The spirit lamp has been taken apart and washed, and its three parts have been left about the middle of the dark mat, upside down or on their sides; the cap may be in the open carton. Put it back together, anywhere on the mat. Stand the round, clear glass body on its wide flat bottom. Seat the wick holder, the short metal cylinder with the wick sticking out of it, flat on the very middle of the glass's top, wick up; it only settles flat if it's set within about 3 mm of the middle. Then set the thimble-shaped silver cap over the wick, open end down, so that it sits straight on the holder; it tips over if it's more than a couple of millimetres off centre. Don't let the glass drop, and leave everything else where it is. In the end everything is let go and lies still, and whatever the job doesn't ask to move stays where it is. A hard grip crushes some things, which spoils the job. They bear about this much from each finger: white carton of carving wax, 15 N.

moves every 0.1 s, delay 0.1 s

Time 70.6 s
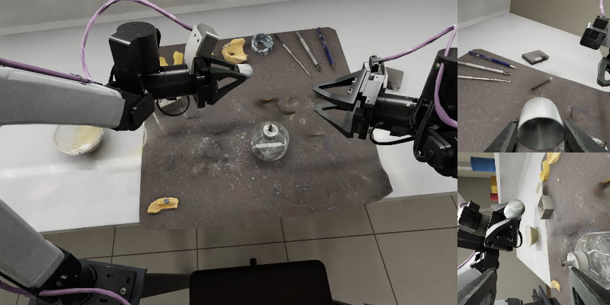C566 R532602322414525546523597492054 L500603338594521528533474409033

R487484523484505517500 L525484495508498483500
R489487518490503512500 L516484497507498487500
R486491515496502507500 L511487498506498490500
R486492514501501503500 L508490499505498493500
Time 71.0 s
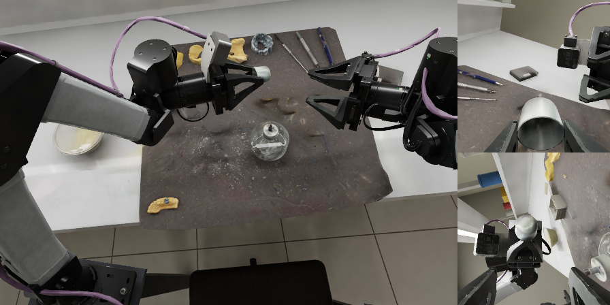C566 R529600327413521545509596473054 L508602336596508527528473408033

R485494515504501501500 L508494498504498494500
R489495513504502500500 L507496497503498495500
R492495512504502500500 L507497498503498496500
R493494511504502500500 L507496498503499496500
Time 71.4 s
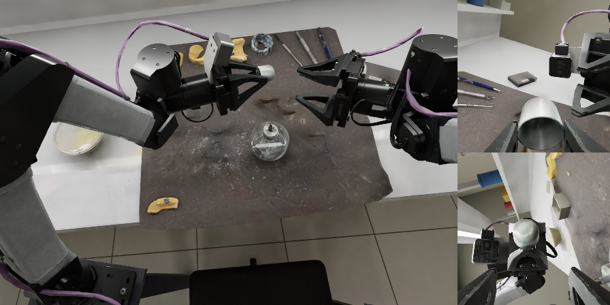C566 R525601329413520544508596472054 L510601336596505527528473408033

R492495511504501500500 L507497498502499496500
R492495510504501500500 L507497498502499497500
R492495510503501500500 L505496499503499497500
R492495510503501500500 L504494499503499497500
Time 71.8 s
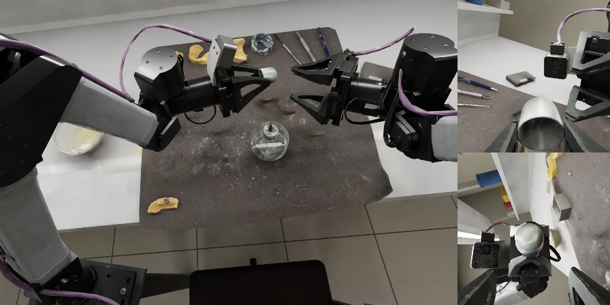C566 R522601330413520544508596473054 L511602335596505527527472408033

R494495509503501500500 L503494500503498497500
R496495508503501500500 L503494500503498497500
R499496507503501500500 L503494500503498497500
R499495507503501500500 L503495500503499497500
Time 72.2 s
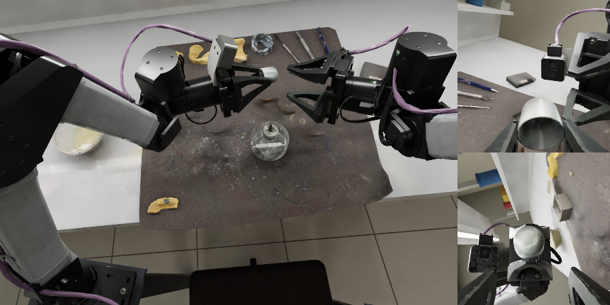C566 R521601330413520544508596473054 L511602335596504528528473408033

R499495507503501500500 L501497500
R499495507503501500500
R499495505503501500500
R499497503
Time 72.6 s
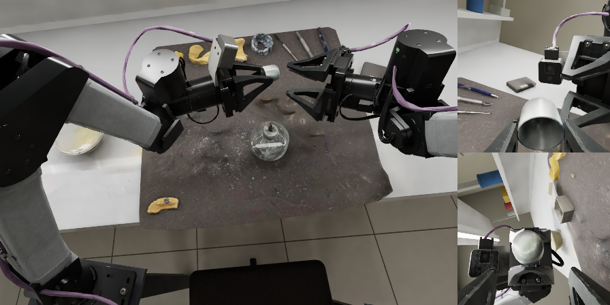C566 R521601332413520545508596474054 L512601335596501528528474407033

R499498501
hold
L500502499
L500502499
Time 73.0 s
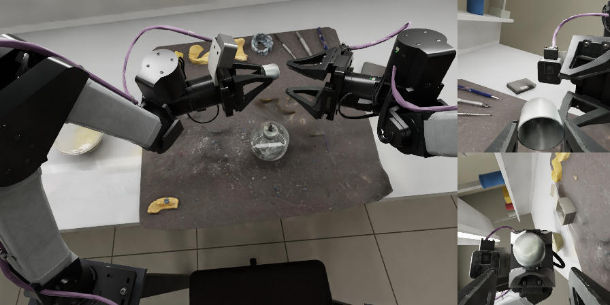C566 R521600332413519545508597475054 L512600335596500529528475407033

L500502499
L500502499
L500502499
R497500502
R495501504499498500500
R490502507
R488503508
R489505504
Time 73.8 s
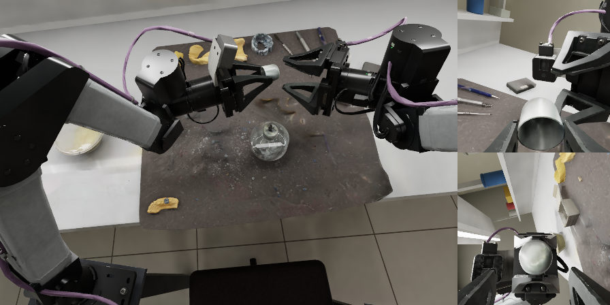C566 R518599334412518545508597477054 L512600335596501528528474407033

R491506503
R494506503
R494505504
R494504503
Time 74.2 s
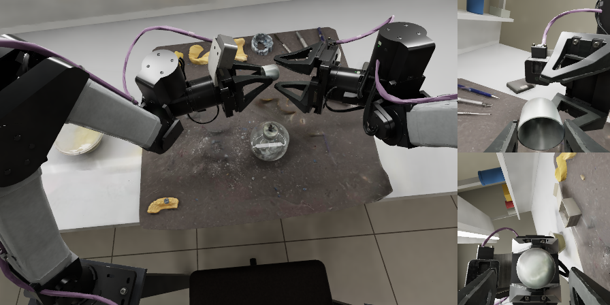C566 R515600335412518544509597477054 L512600335596501528528474407033

R494504503
R494504503498500500500
R496504502
R498504501
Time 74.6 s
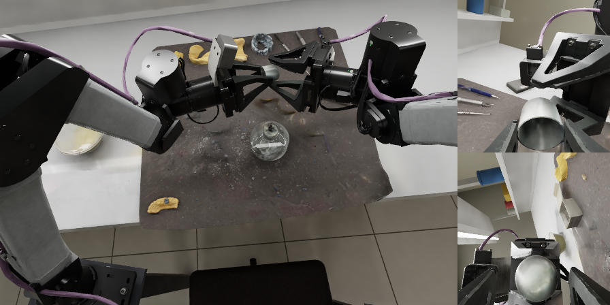C566 R513601336412518543509597477054 L512601335596501528528474407033

R500503500
R500502500
R501502500498500500495
R501502500498500500495
R500502500498500500492
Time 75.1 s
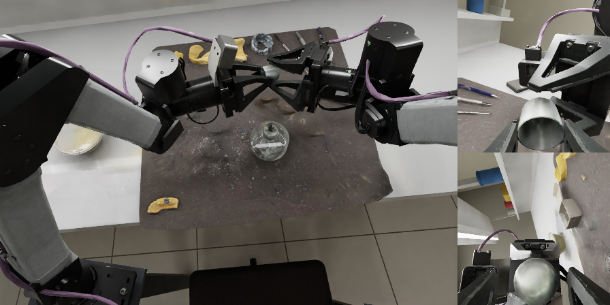C566 R512601337412518543509597477050 L512601335596501528528474407033

R501503500498500500492
R501503499498500500492
R501502499499500500492
R500501499499500500492
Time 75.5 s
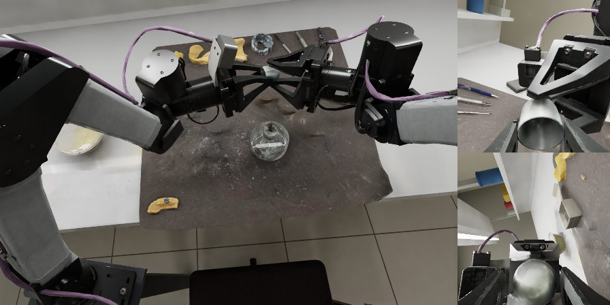C566 R512601337412519543509597476038 L512601335596501528528474407033

R500501499500500500492
R500500499500500500492
R500499500501500500492
R500499500501500500492
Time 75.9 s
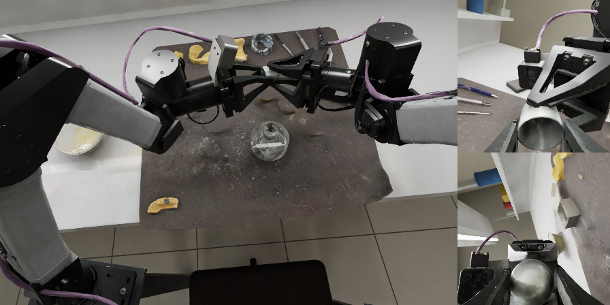C566 R512602337412519543509596474032 L512601335596501528528474408033

R500499500501500500495
R500499500501500500506
hold
hold
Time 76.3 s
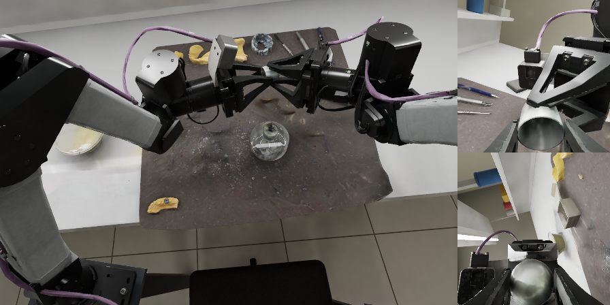C566 R512602337412519543509596474032 L512601335596501528528474408033

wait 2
L500500500500500500522
L500500500500500500522
L500500500500500500512
hold
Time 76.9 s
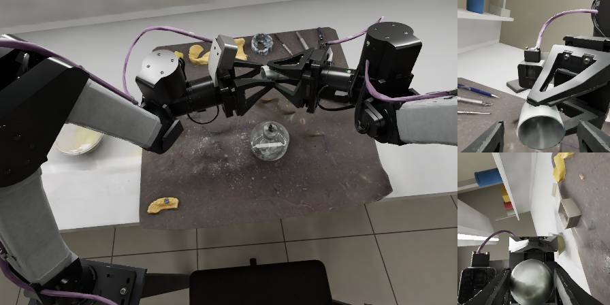C566 R512601337412519543509596475032 L512601335596501528528474408054

hold
hold
L493502498500500501500
L486505495499501502500
L475510488499500510500
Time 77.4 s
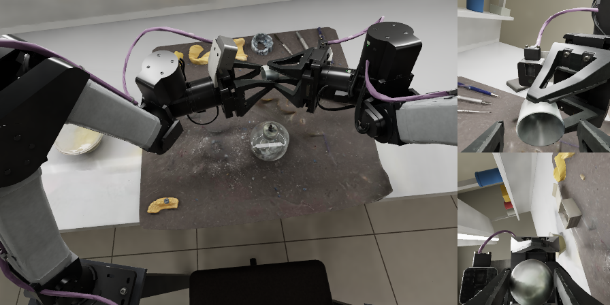C566 R512601337412519543508597475032 L511603334596503528528472408054

L468509483501500516500
R501503498502499496500 L464501477504500519500
R501505496503498493500 L466498473506500520500
R501505496503498492500 L474503475504501518500
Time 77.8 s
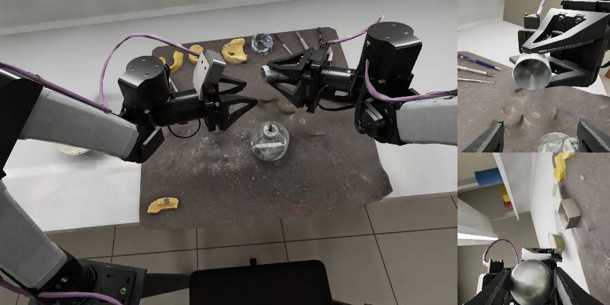C566 R512602336412520543511597477032 L501604327594518529533477408054

R501505494505497488500 L474511473502500520500
R502503493508496485500 L472515472502498521500
R501498493509496486500 L473514473502498519500
R501492493511495484500 L473512471504498520500
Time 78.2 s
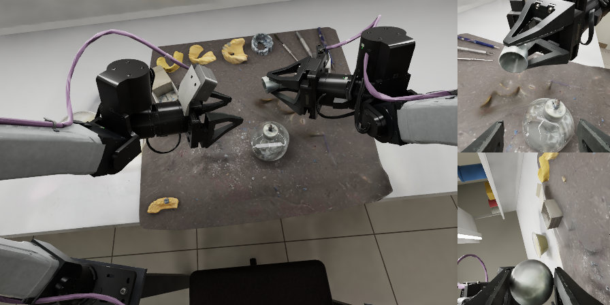C566 R513607335413528541521596480032 L495606318590532529536483408054

R500490493513495482500 L474514470504498522500
R500490495511496486500 L479513476503499517500
R501491493512495484500 L485512480504499514500
R502494492512495482500 L487514484504499512500
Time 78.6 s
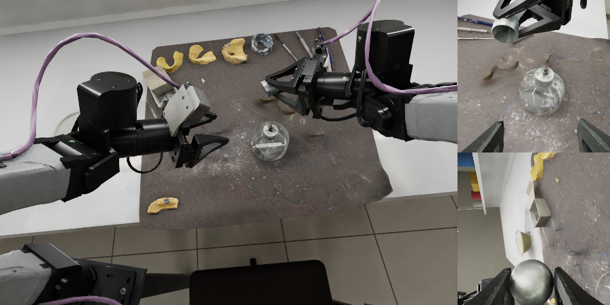C566 R513606333416536540536593491032 L489608310583545532539493408054

R502494491514495480500 L491514486504500510500
R502491490515494479500 L494509491505500506500
R503491491516494478500 L496508497504500503500
R504493491516494477500 L498509498503500502500
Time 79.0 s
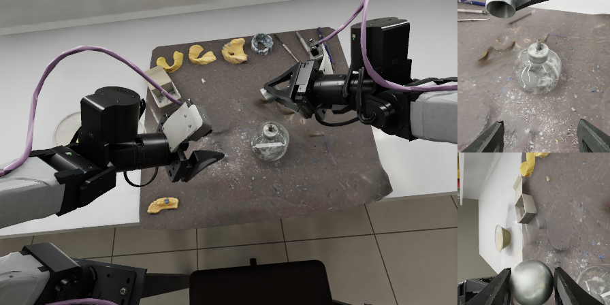C566 R513607330421547540553585505032 L486614305579552532540497408054

R504494491516494477500 L500502501503500500500
R504495491515494477500 L501497503504501499500
R505494492516494477500 L501494504504501499500
R505493492516495477500 L501493504504501499500
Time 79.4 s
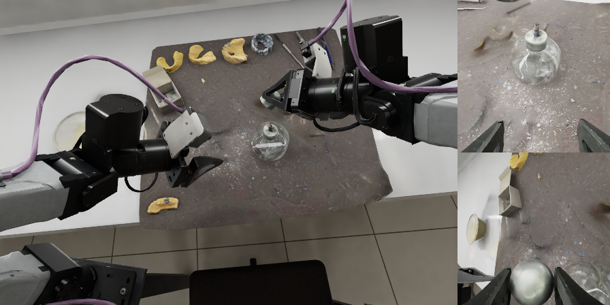C566 R513608326431558543570567522032 L485617304578554532540497408054

R506492493516495477500 L501494503504501499500
R506493493516495477500 L501494503504500499500
R507496493515495477500 L501494503503500499500
R507497492515496476500 L501495503
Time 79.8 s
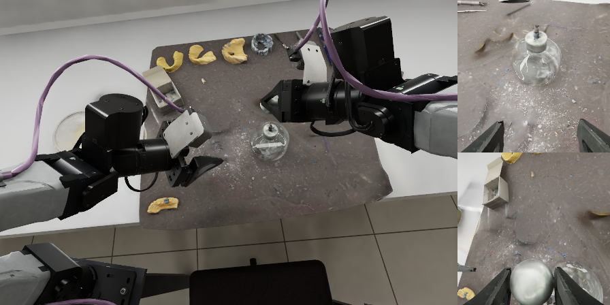C566 R513607324440564548580549535032 L485616305578554533539499408054

R507499491515496476500 L501496502
R508500491515496476500 L500496502
R509502491514496477500 L500496502
R510504492514496477500 L500496502
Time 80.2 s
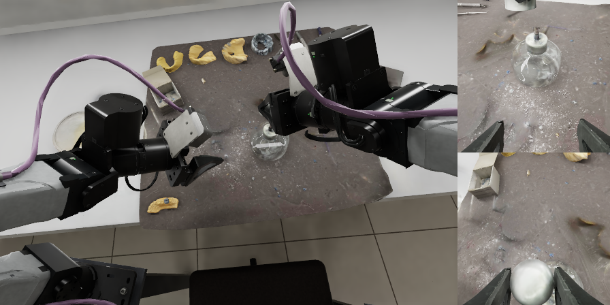C566 R512607322452568555585521548032 L486616305578553533539499408054

R508507492512497481500 L501497501
R506509493510498485500
R505504497508499491500
R503501501506500496500
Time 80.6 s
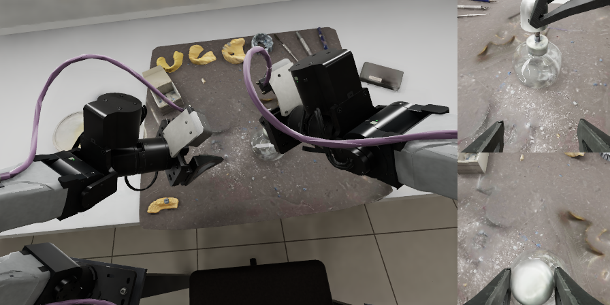C566 R512611318460571558584504554032 L486615305578553533539500408054

R502501502504501499500
R501503501
R501505499500501500500
R501508498
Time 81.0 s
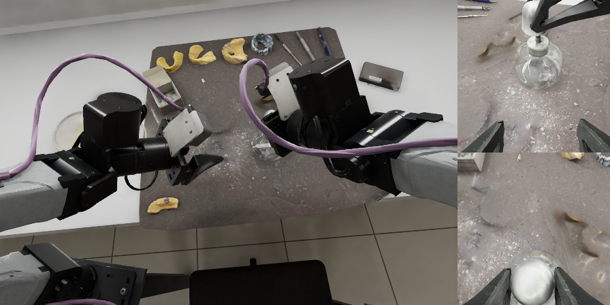C566 R513612319461569561584500554032 L486615305578553534540500408054

R502510498
R502513497
R502511498
R502508498
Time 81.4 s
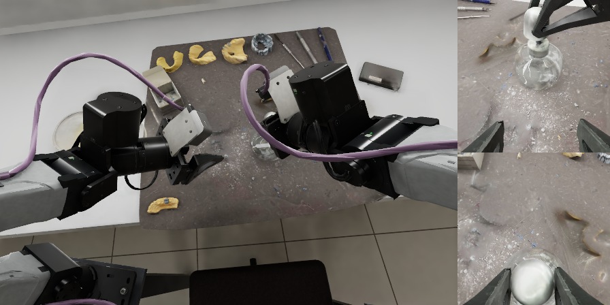C566 R513614318461569561584500554032 L486615305578552534540500408054

R501504499
R501504499
R501504499
R502504499
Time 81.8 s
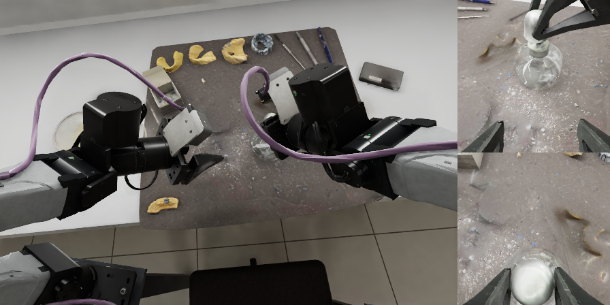C566 R513614319461569561584500554032 L486615305578552534540500408054

R501504498
R501504498
R501503499
hold
hold
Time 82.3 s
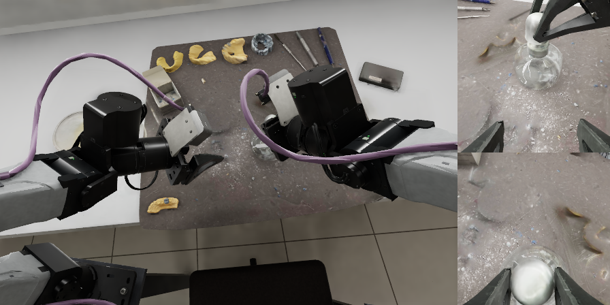C566 R513615318462570561584500554032 L486615305578553534539500408054

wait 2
R500502500
R500503500
R500505500
R500505501
R499504501
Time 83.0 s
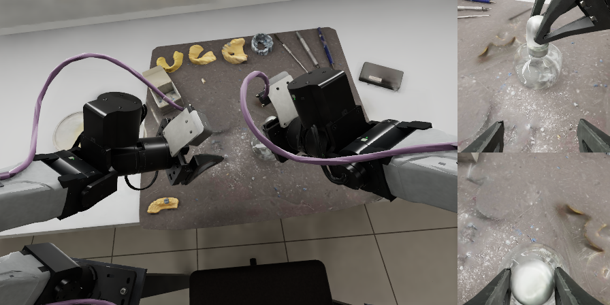C566 R513617318462570560584500554032 L486615305578553534539500408054

R499503501
hold
hold
hold
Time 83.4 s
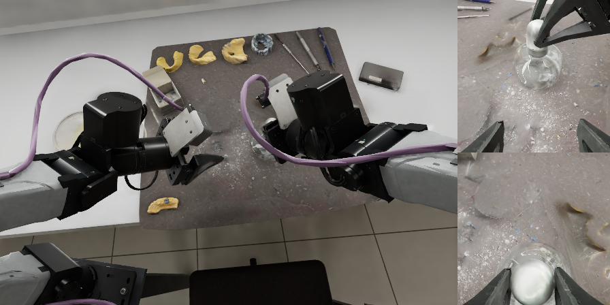C566 R513618318462570560584500554032 L486615305578553534539500408054

hold
R500500500499500500538
R500500500499500500538
R500500500499500500522
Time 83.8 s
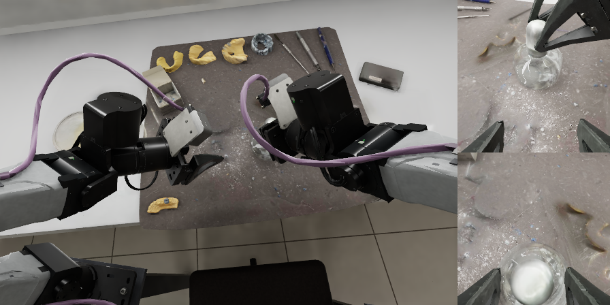C566 R513618318462570561585500553058 L486615305578553534539500408054

hold
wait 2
R501494498
R503489496498500499500
R504479494498500498500
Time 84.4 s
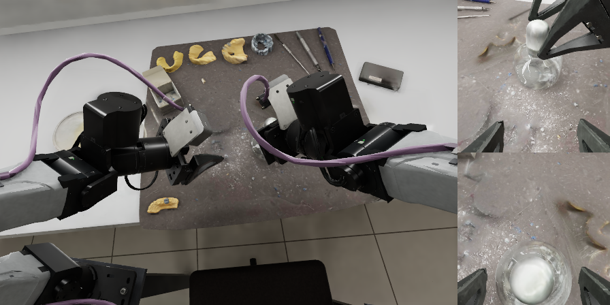C566 R514619317463572559585500553069 L486615305578553534539500408054

R504468493499500499500
R505456491
R507452489
R509457486
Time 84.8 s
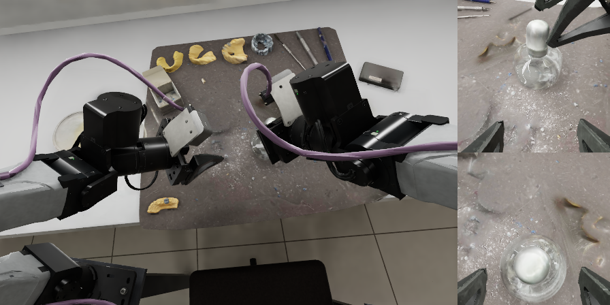C566 R515610315463573558585500553069 L486615305578553534539500408054

R509463485502500501500
R510470484
R510473483502500502500
R507480488
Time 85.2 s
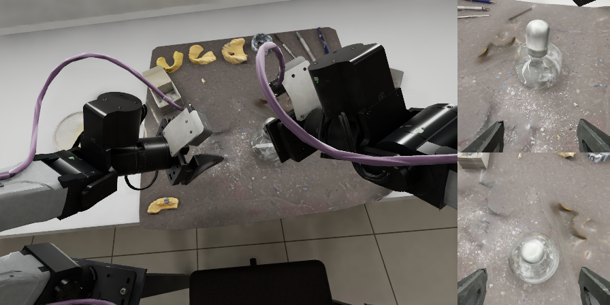C566 R518601311463571559585500553069 L486615305578553534539500408054

R504488491
R503496494
R502499495
R502498496
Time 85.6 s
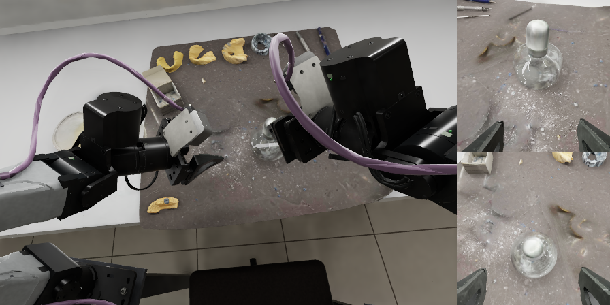C566 R518599310462571560585501553069 L486615305578553534539500408054

R501497496
R501497497
R501497497
R501498499
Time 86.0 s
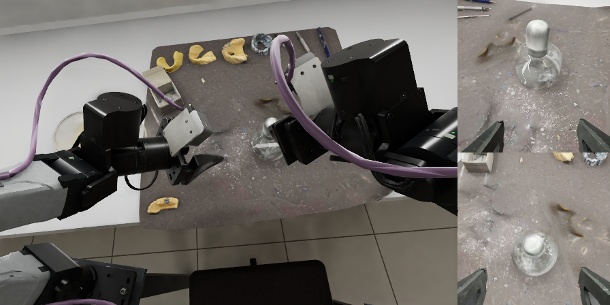C566 R519598309462571560585501553069 L486615305578553534539500408054

hold
hold
hold
hold
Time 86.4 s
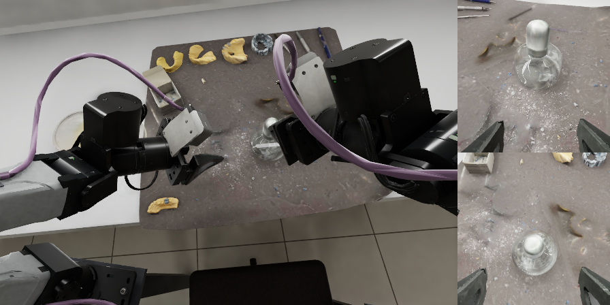C566 R519598309462570560585501553069 L486615305578553534539500408054

hold
hold
hold
hold
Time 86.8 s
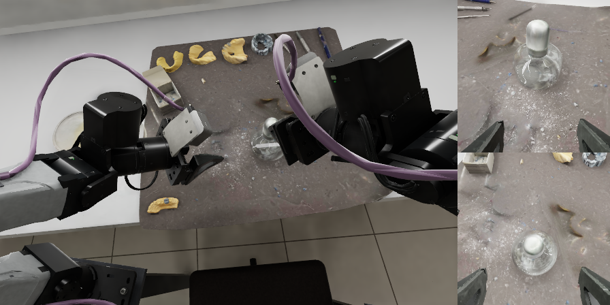C566 R519598309462570560585501553069 L486615305578553534539500408054

hold
hold
hold
hold
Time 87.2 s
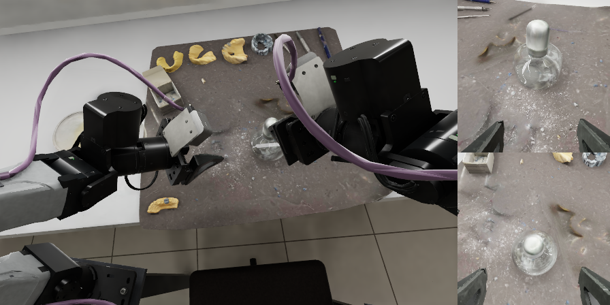C566 R519598309462570560585501553069 L486615305578553534539500408054

hold
hold
hold
hold
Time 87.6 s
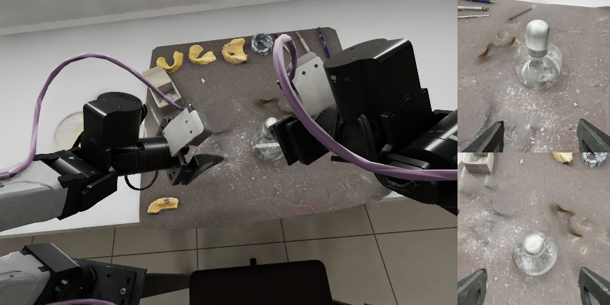C566 R519598309462570560585501553069 L486615305578553534539500408054

done
